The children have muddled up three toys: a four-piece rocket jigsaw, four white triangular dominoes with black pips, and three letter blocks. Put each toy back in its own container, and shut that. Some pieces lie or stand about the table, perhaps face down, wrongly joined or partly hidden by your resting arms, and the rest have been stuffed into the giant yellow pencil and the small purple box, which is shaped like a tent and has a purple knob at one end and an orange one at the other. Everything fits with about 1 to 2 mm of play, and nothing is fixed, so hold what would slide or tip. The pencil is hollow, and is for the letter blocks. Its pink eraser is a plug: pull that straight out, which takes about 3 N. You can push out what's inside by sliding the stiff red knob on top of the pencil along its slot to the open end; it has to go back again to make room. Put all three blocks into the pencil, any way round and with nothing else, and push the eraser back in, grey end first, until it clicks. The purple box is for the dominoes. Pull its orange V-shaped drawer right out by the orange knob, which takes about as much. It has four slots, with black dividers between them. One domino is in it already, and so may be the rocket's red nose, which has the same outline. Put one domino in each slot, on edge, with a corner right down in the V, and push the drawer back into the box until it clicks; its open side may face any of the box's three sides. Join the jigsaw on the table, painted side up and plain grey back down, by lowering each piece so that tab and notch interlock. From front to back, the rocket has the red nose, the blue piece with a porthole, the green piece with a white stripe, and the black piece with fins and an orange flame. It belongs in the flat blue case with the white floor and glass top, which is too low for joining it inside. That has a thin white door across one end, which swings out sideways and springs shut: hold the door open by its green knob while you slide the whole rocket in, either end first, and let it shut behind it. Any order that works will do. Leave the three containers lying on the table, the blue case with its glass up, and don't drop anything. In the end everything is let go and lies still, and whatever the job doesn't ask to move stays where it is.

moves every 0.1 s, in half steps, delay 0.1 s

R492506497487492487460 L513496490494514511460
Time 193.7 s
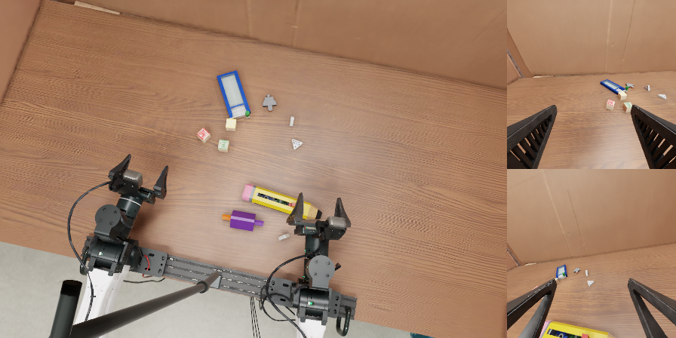C576 R540740290509503600597522490097 L432749316531513594595501469098

R482512493475484474460 L526490480489526523460
R466516488462472459462 L547480468486546537462
R453500487461462446481 L564462459490564541480
R448504487458450440491 L574476452490578544491
R448508487458444438500 L581492448493586541500
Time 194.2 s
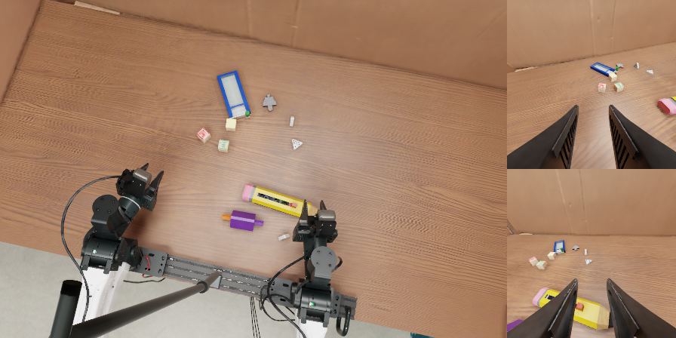C576 R537750288500532595600504498040 L436753310543538582586508450039

R444510486461434443500 L587504443496594533500
R442512487464428446500 L588512441497600525500
R441514488466420452500 L589520437498602516500
R439516490468416456500 L591526435500604506500
R439516490472412466500 L591542433500602492500
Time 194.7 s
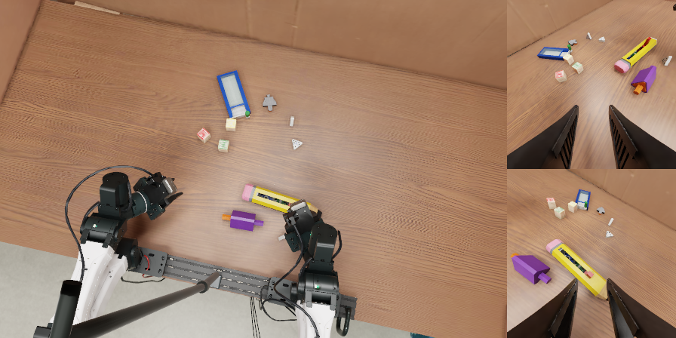C576 R528759284481568570589482542040 L448763299568561539545507411039

R441518491473408473500 L591554433499600482500
R439520490475404483500 L587566434499588473500
R436522490477402491500 L581578428495578469500
R436526490482404501500 L567560440497552475500
R435528491484408507500 L555540451496530482500
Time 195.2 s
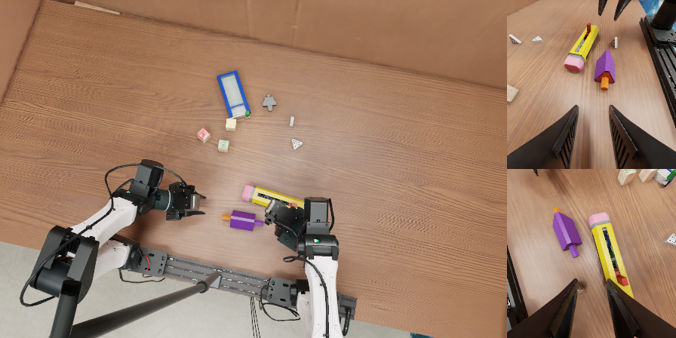C576 R518769279463588528550494586040 L463781290582557492492498400039

R443532503494436508500 L534510469496514487500
R450532515506460509500 L514502477489506494500
R466514517510482507500 L507494487493504496500
R479506498501490507500 L507492490497504494500
R487502493499496507500 L507492490497506494500
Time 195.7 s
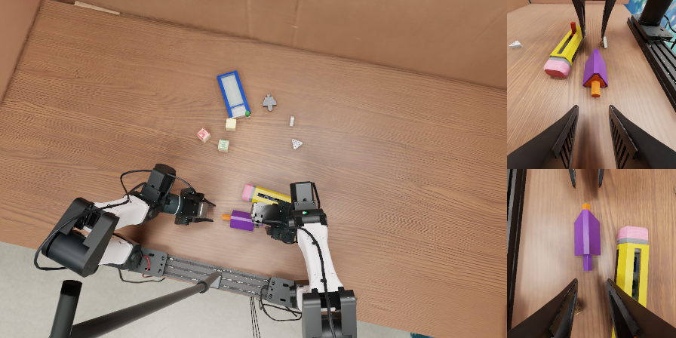C576 R511777280455589509520500598040 L468785286583554486484499401039

R489500494500496506500 L507492490497506494500
R490500496500496506500 L506492492497504494500
R490498496500496506500 L504494496
R490498499 L501496499
R493498499
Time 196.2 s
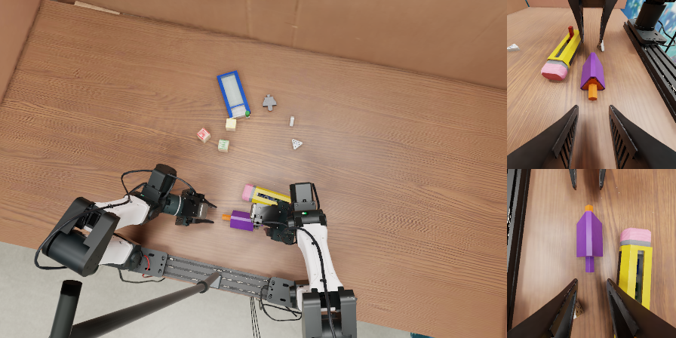C576 R510777280454588509519500598040 L468784285584551483482498402039

hold
hold
hold
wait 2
R494514500 L514508500
R487528501 L527516499
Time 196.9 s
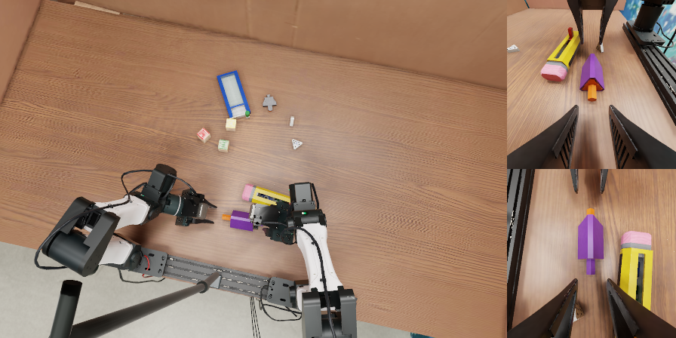C576 R509777280452587509518500598040 L469784285585550483481499402039

R482538498 L534526492
R483538497493504499500 L531534489493496510500
R484536498493506499500 L528534492493494510500
R486536500494508497500 L527532496493492510500
R494524497494508497500 L513526499493492510500
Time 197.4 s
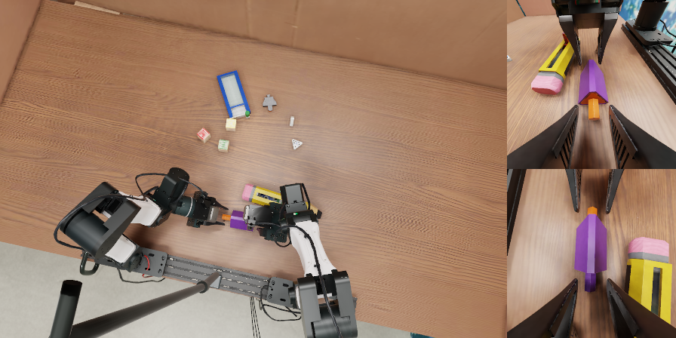C576 R505784280451587508515499599040 L477787284585548481478502403039

R503514497493508496500 L503518503494492508500
R507506501496506496500 L500510508500492506500
R506504503499506496500 L499506507501494504500
R507502504499504496500 L499508504500496506500
R507502504501504496500 L497508503500496506500
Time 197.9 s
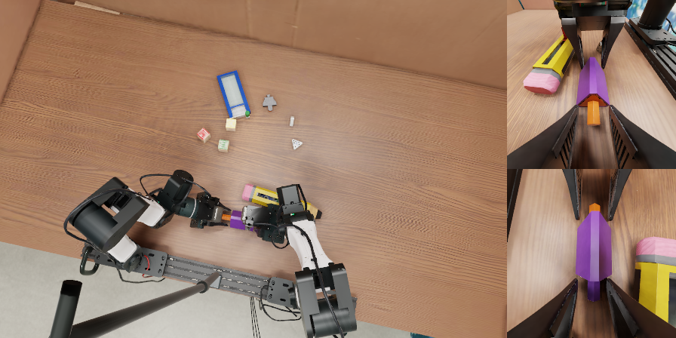C576 R504786280451587507516501599040 L478789284585550482480499402039

R504500504 L497506503
R504500504 L497504503
hold
hold
hold
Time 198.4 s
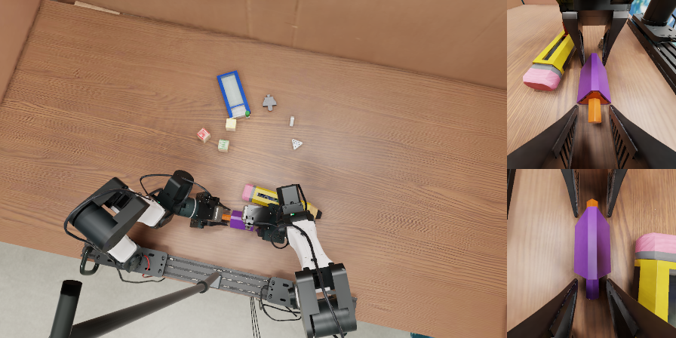C576 R504787280453588507518501598040 L478790284584552483481498402039

R500498500500500500470 L501498501501500499470
R500498500500500500470 L501498501501500499470
R500498500500500500486 L500498500501500499487
R500498500500500500495 L501498501501500499494
R500498500500500500495 L501498501501500499494
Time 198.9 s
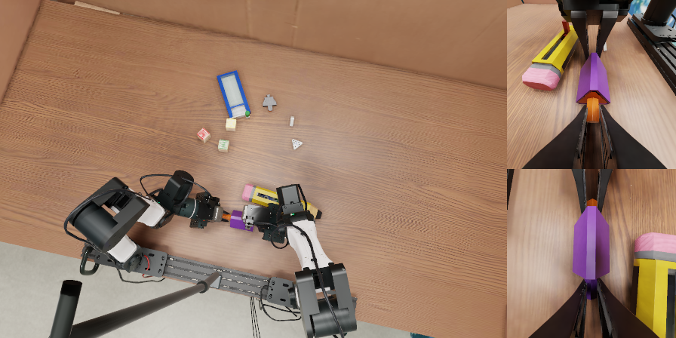C576 R504787280453588508518501598015 L478790284584552483481498402015

R500498500500500500495 L501498501501500499495
R500498500500500500504
hold
L487498504
L472498508
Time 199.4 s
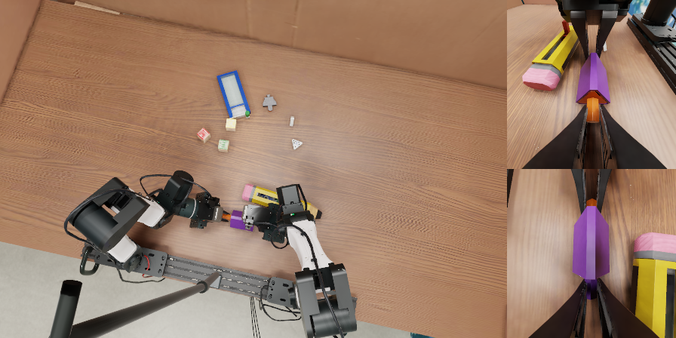C576 R504787280453588508518501598015 L478790284584552483481498402015

L453498510
L441498514
L433496515506502497490
L433496518509502497490
R503500503 L438496519513502496504
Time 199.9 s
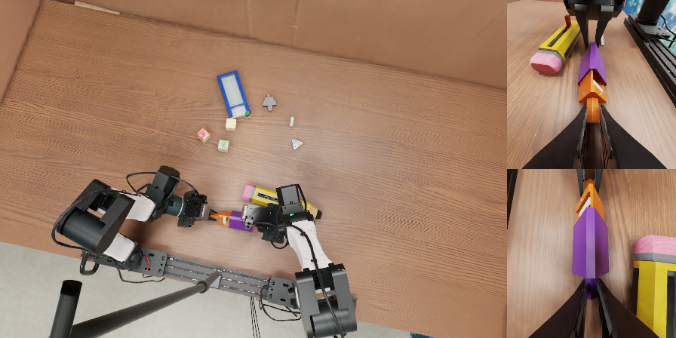C576 R503786280452587507518502598015 L468790284584551481482493402015

R507502504 L440496525516502496500
R508504506 L463496522517502494500
R508504506503500494500 L484496521518504496490
R507504504 L499494513514506494490
R506502503 L500494511507504496504
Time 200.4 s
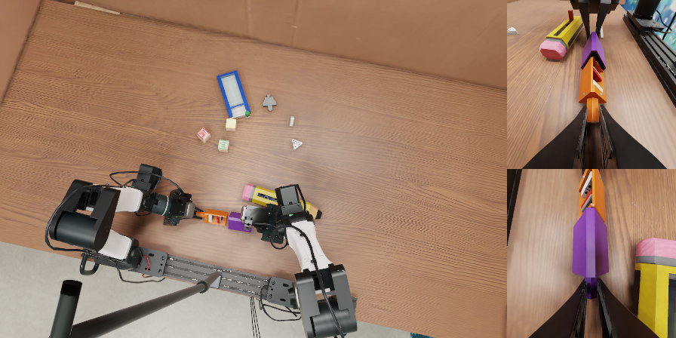C576 R503786280452587507517501599015 L459790286584552483482495402014

R506502503 L501492513504502496500
R504502504 L503492511
R503502503 L503494509501500496490
L501496501
L503496500499500496504
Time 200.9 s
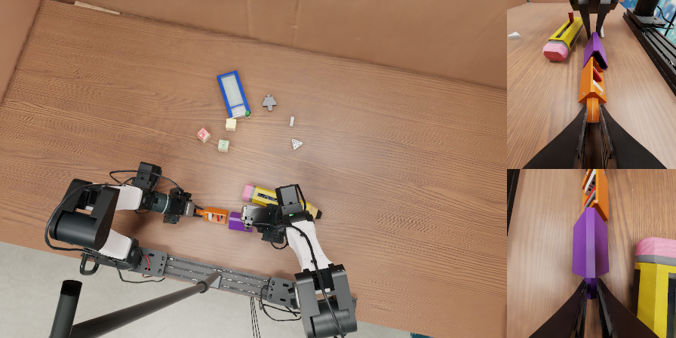C576 R503786280452588507516501599015 L458790287584552483481499402014

L503494500
L503496500
L501496501499500499490
hold
L500500500500500500504
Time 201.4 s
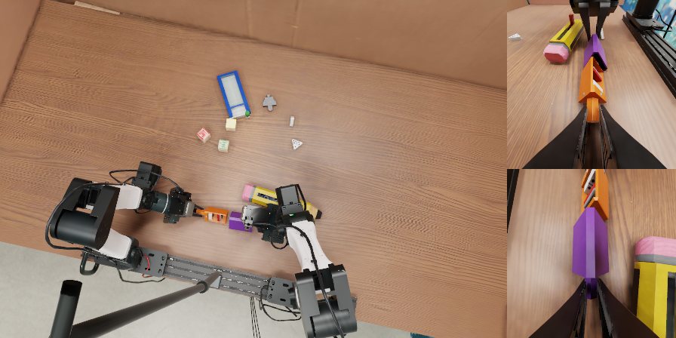C576 R504786280452588507517501599015 L459789287584551483481498402014

hold
hold
R500500500500500500536 L499474510500498503490
R500500500500500500536 L497446525501496507490
R494496500501500504520 L525422568508494514504
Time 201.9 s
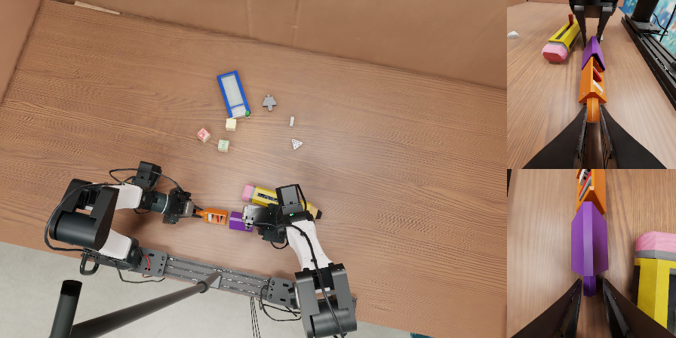C576 R505787280455589508518500598040 L458787286584551481481494402014

R490494499500498506500 L553418602514490520500
R490480504499498507500 L581442611508480523500
R491466511499498507500 L591468607500470523500
R497446514501498507500 L603496598493462518500
R501436513507498507500 L610512594489456514490
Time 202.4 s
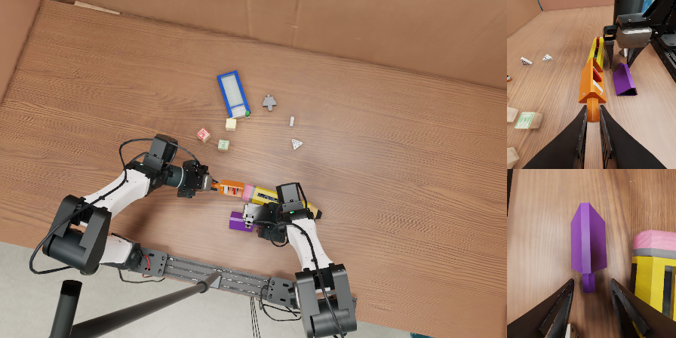C576 R505785280456589505519503598050 L473773306582557491485506401014

R504428510510496507500 L617534578483454506490
R503424511513494507500 L618548571483452497504
R504426510511494506500 L602568554482454496500
R504426510511494506500 L580582541480460497500
R499446510511494506500 L544574527484468501500
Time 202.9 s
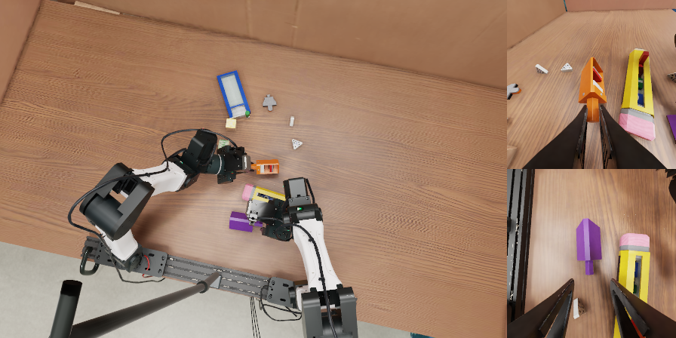C576 R508773280456589505521505598050 L498780319585553505504504400014

R494466511513494507500 L518560521490476504490
R493482504508494506500 L506530517496484504490
R493484501506494506500 L504514513500488503504
R493484501506494506500 L506502511501492501500
R491484503507494507500 L506500511503492500500
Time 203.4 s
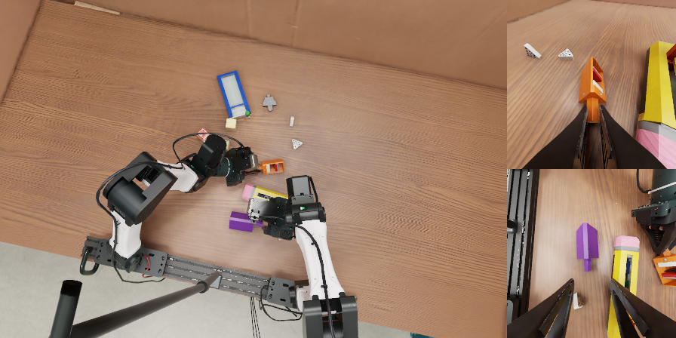C576 R509769281455589506520503598050 L501790321584554509513497401014

R493486504506496506500 L507502510504492501490
R494492503 L507502510504492501490
R496496501 L504502507501494501504
L503500506
L501498504
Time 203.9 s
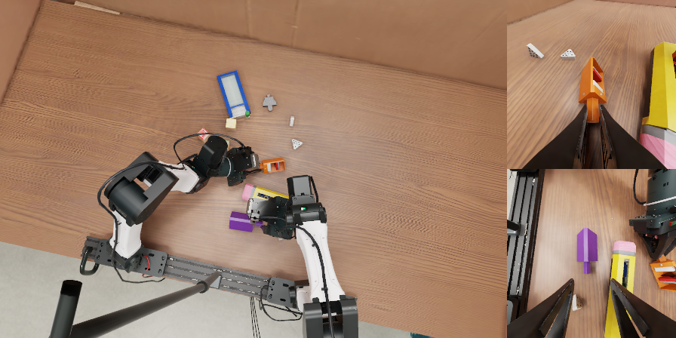C576 R508768282453588508518501598050 L502790321583555512515498401014

L503498503503500500490
hold
L503498500500502500504
hold
hold
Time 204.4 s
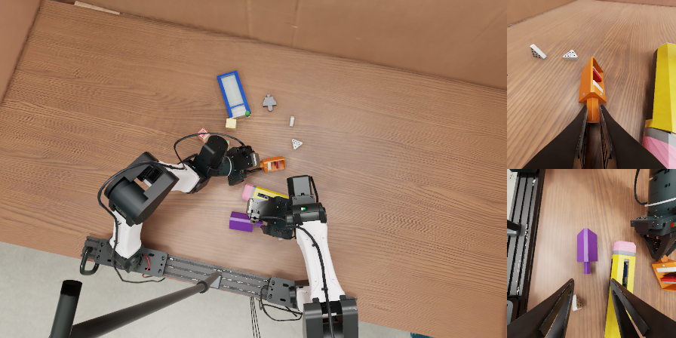C576 R508768282452588508518501598050 L502790322583554513516498401014

L497502497500500500490
L497502497
R500500500501500499469 L497504497499500501524
R500500500501500499469 L497502497499500501524
R503500500500500500484 L497502497500500500516
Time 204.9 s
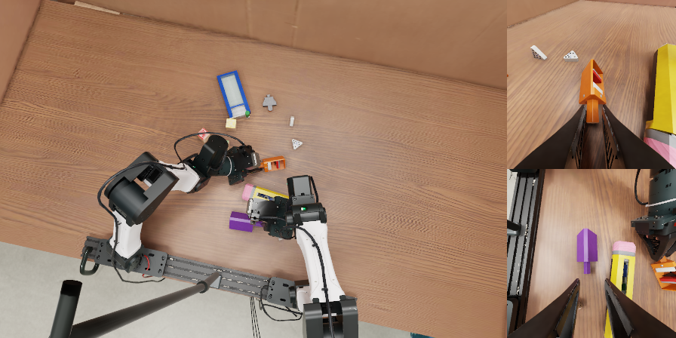C576 R508767282452588508518500598027 L503789323583554513516499401029

L497502497
L497488503
L496474510
R506506517499516496500 L489458508
R511512537500532492500 L486430511506500494500
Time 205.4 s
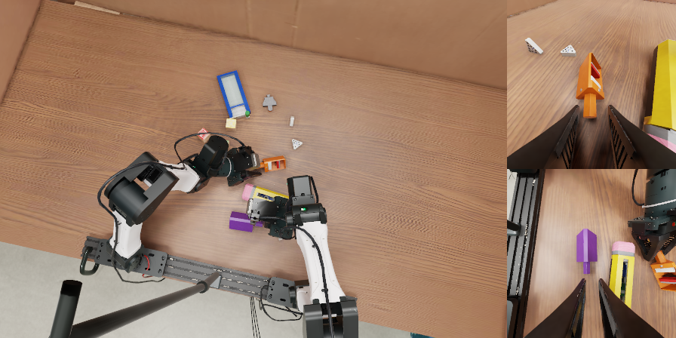C576 R508767282452588508518500598019 L502791321581557511516496401037

R519518560500556489500 L483416511507500493500
R529524569497576489500 L477416508507500493500
R534532568493586493500 L469424503506500494500
R538540561490592499500 L462426501504498496500
R539548554490594504500 L426430500497480506500
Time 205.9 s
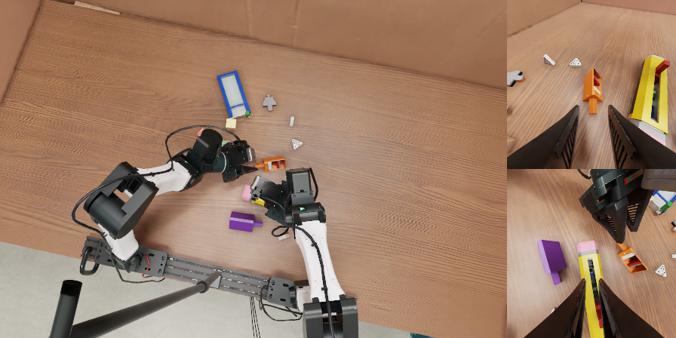C576 R511767298462586533552490585019 L498779322582556512517496402037

R541552550493596510500 L398434499490464513500
R539552548496594516500 L377436506487450515500
R541552547497594520500 L370440516486440517500
R538558544497586523500 L383452518489444517500
R535564541498580524500 L398462516490448516500
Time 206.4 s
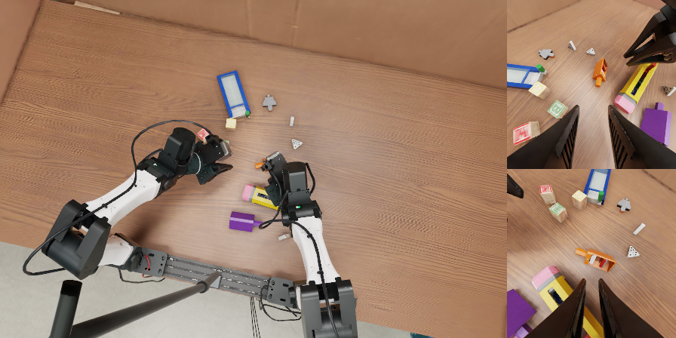C576 R516770314478579557589493545019 L478766320571566523540489409037

R525572526494556517500 L435478514496464510500
R517578511490536507500 L463486514501478504500
R510562496489520503500 L482492513501488501500
R509544486490512499500 L484494507501490501500
R506528483494508497500 L486494506501492501500
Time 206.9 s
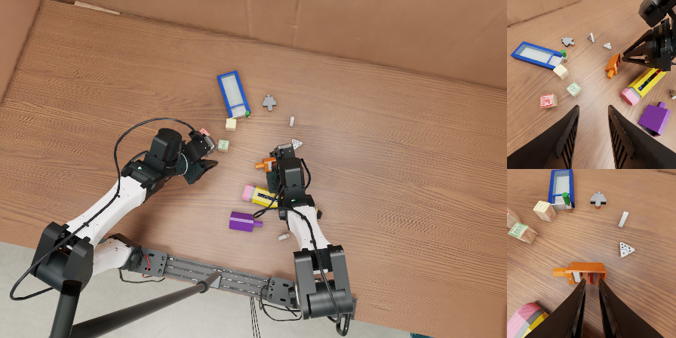C576 R518778322486577563598502519019 L470762321563571532554489417037

R504524484494506497500 L487494507501492501500
R504526482493504496500 L490494504
R504526482493504496500 L494496503
R504524484494504497500 L496498501
R504516490
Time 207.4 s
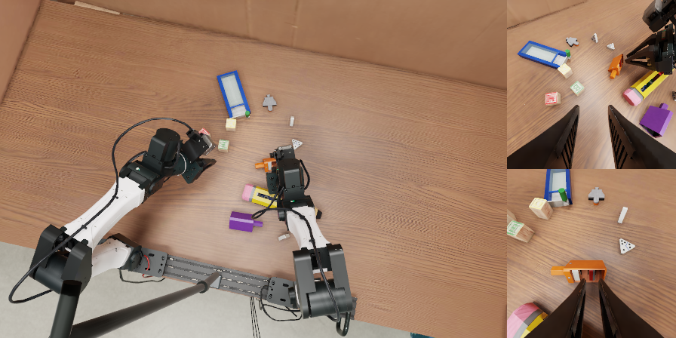C576 R518780321488578562599502517019 L468762322561571534557490419037

R503508497
hold
hold
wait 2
R499506504
R497512511500496500500
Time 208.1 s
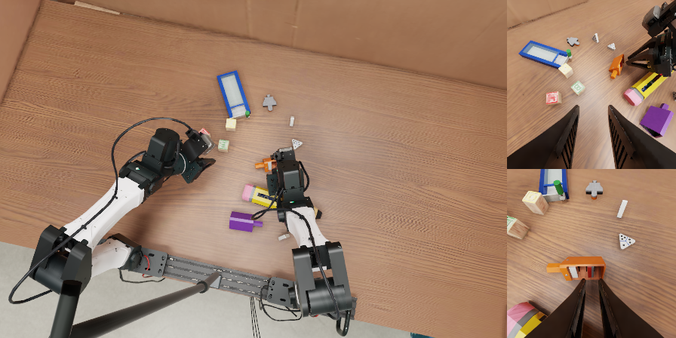C576 R519781320489578561599502516019 L468762322561571534557490419037

R497516514
R497514517
R497502517
R497492517
R497486517506498500500
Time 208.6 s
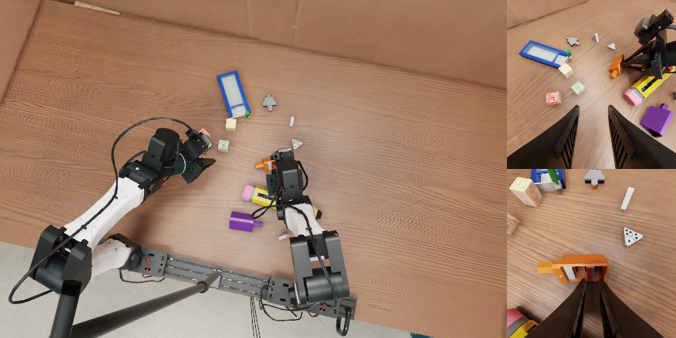C576 R519786321489580559599502516019 L468762322561571534557490419037

R498484518506498500500
R497486517
R497486517
R498486516
R499488513
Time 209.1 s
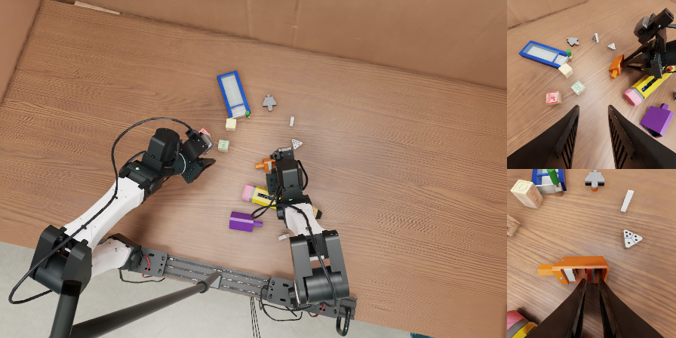C576 R519785322489579560599501516019 L468762322561571534557490419037

R499494507
R500496503
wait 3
R497504503
R493508507500498503500
R493512510
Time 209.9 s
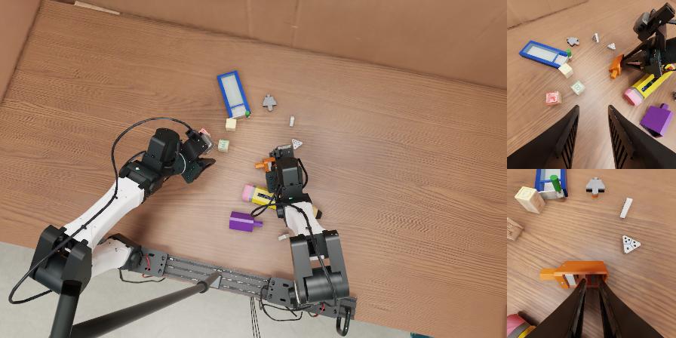C576 R518784323489578561599501517019 L468762322561571534557490419037

R493514510
R494508506
R497504503
R496500501
R496500501
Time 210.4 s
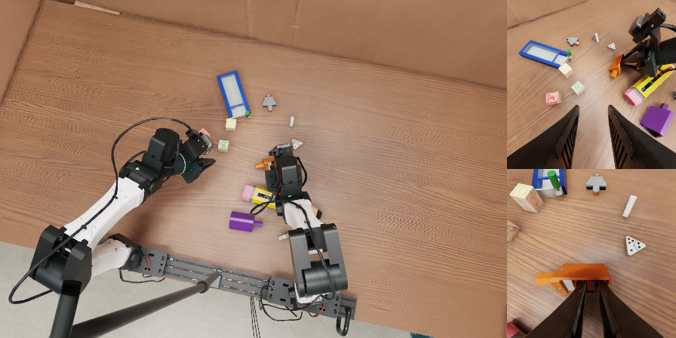C576 R518786324488579561599501517019 L468762322561571534557490419037

hold
hold
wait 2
R497502500500500500489
R500502500500500500489
R501496490
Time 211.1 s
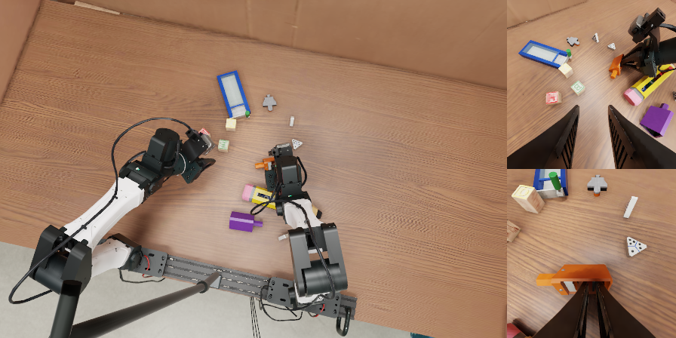C576 R518786324488578561598502517010 L468762322561571534557490419037

R506490480
R509484472
R510478465
R510476462
R509478460
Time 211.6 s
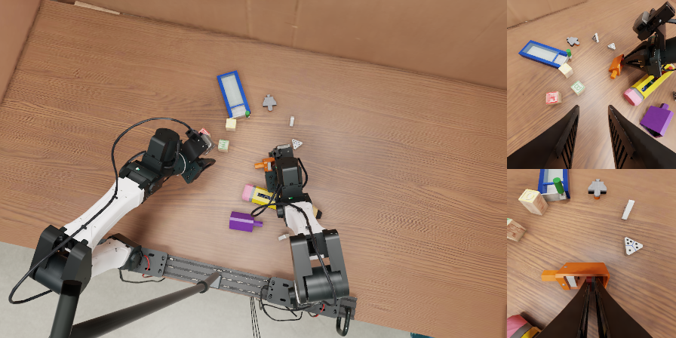C576 R518783323487578562598502518009 L468762322561571534557490419037

R509478463
R509478466
R507486473
R507496476
R507504479
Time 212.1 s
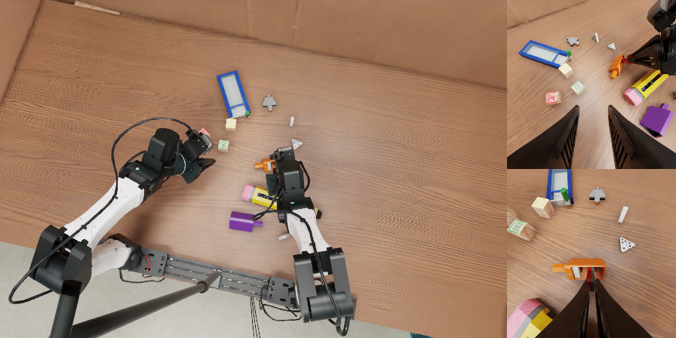C576 R518778320487577562598502518009 L468762322561571534557490419037

R506506477
R507506479
R507506479
R507504484
R504502490
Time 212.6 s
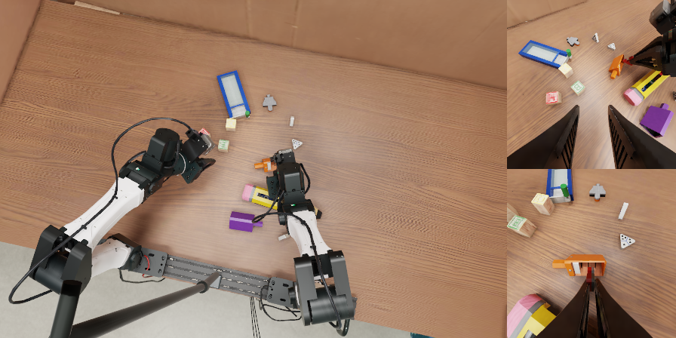C576 R518779318487578561598502518009 L468762322561571534557490419037

R504502496
hold
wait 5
R475474503497510514500 L472500500496488504500
R448450507496520530500 L442502498490476510500
R412416522497536551500 L402500504486458514500
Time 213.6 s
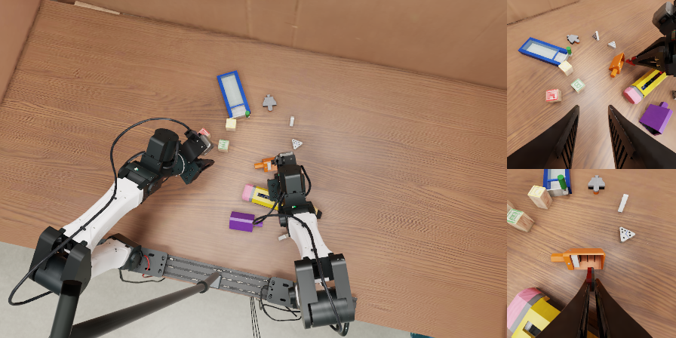C576 R519780315487581558599504516009 L466762321559573534559488420037

R385388543500546568500 L378500511484446518500
R374402543492556578500 L364500513483440523500
R373424539485560582500 L363500515481438524500
R370454530475560583500 L381494519487446521500
R371480526467558583500 L399482526494454517500
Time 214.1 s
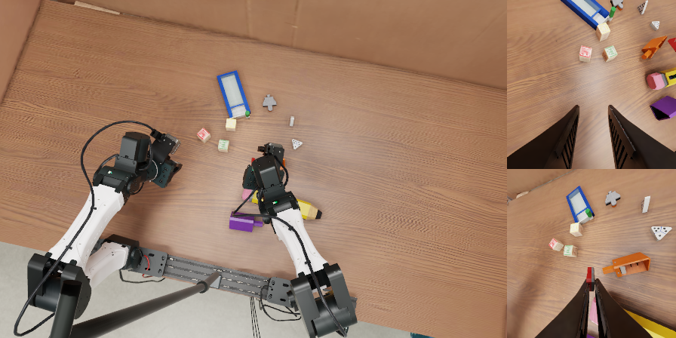C576 R498765320472575559590542490009 L442764318537586535584485448037

R371504523461558583500 L438476528501470513500
R370510525459556583500 L467476524506484509500
R368534523454554582500 L487478521507492507500
R367556522450552580500 L490482518507494504500
R391580515454544565500 L491480520507496504500
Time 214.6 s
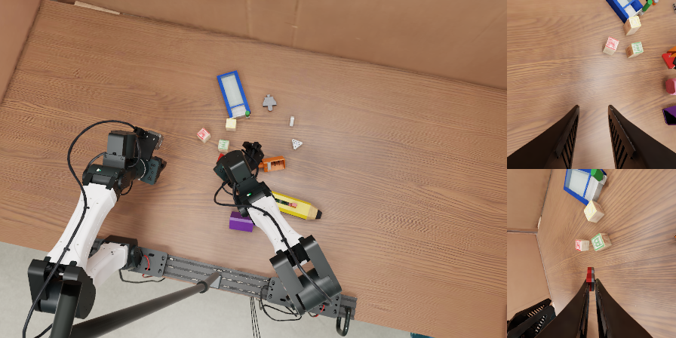C576 R475768324455570555552571453009 L433764319527589536591488461037

R414590509460534551500 L493480518507496504500
R446572505473522532500 L494484517506496503500
R465556504484514518500 L494494508
R473526504493506510500 L497498503
R477516500496502504500
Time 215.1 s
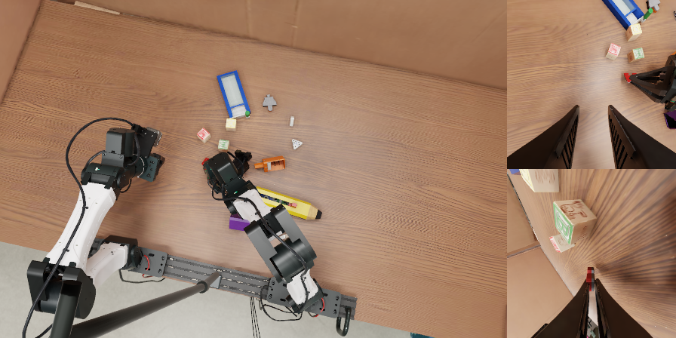C576 R465783325447567552523570433009 L432762321525588539592490462037

R480510500
R480510500
R480510500
R480510500
R483504503
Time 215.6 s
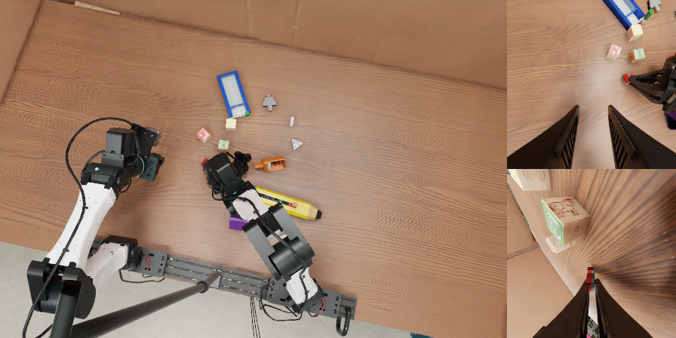C576 R464784325447568551522569431009 L432761321525588539592490463037

R489500506
R494500503
hold
hold
hold
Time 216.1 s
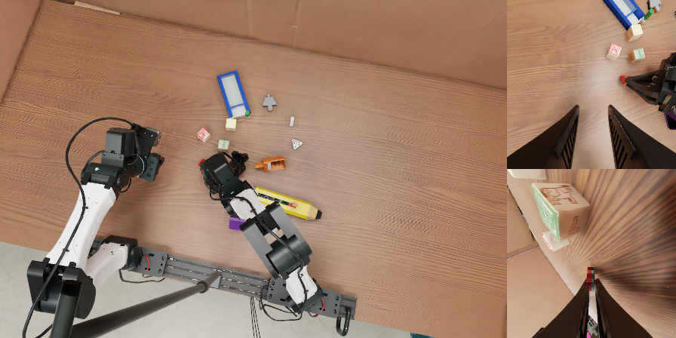C576 R462785325446567550522569431009 L432761321525588539592490463037

R500500503500502500511
R501500501500502500511
R513488493501502499507
R524472487
R531458478
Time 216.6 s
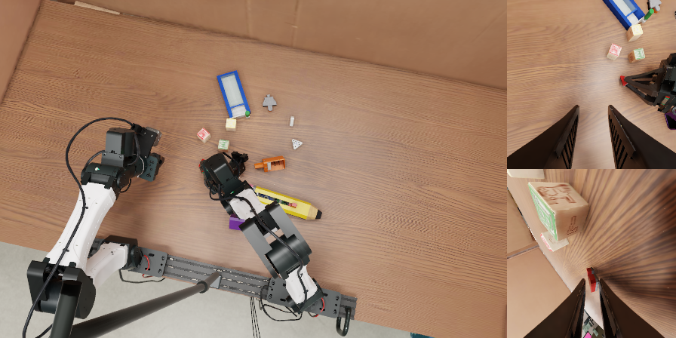C576 R462785325446568550522569431019 L432761321525588539592490463037

R538444471
R536440473
R534448475
R528468480
R523484486
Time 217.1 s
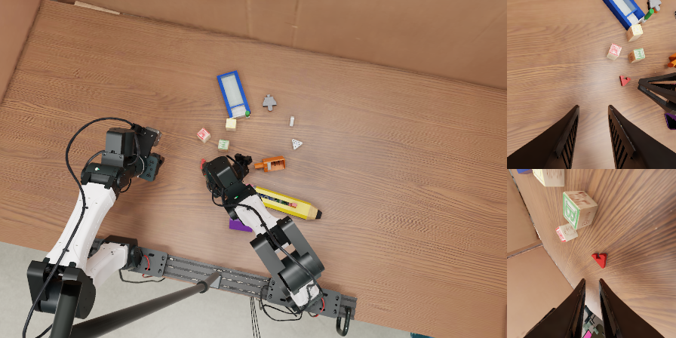C576 R465776321446567551522570432019 L432761321525588539592490463037

R523494489
R523498489
R521496490
R521494490
R517492494
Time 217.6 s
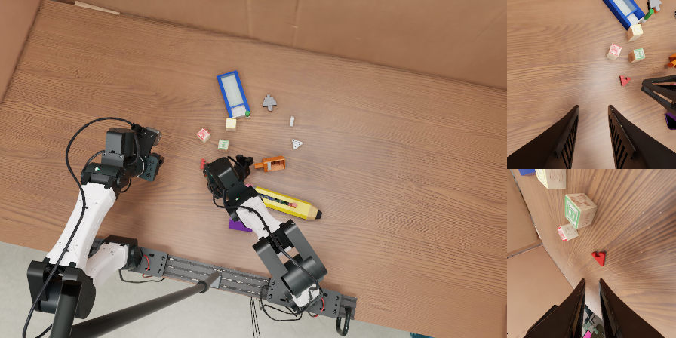C576 R467775320446567551522569432019 L432761321525588539592490463037

R509494497
R503500497
R500502497
R501502499
hold
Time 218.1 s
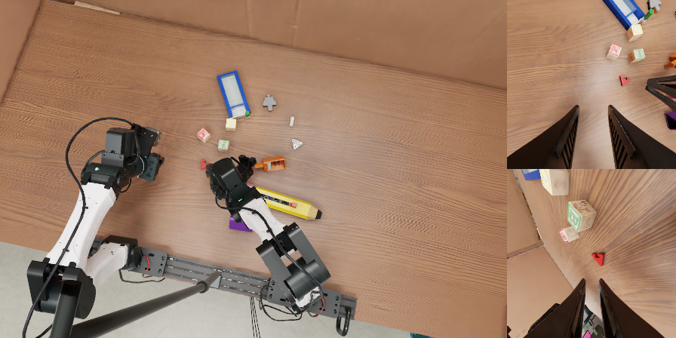C576 R468775320447567551522570432019 L432761321525588539592490463037

hold
R523492477490504493517
R547484454482508484517
R571468430478512474508
R585460421476516470500
